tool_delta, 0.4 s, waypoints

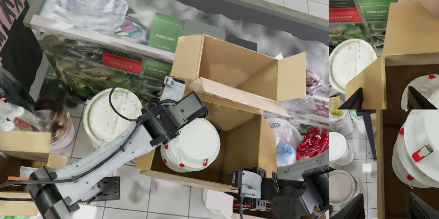R 309 656 12, -61 78 12, 15 -3 99, 44. L 117 663 240, 10 82 57, 98 2 -20, 43. Camera 892, 17 93 32, 98 -18 0

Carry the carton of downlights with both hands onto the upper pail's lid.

R502499502501503501456 L504500500501503500457
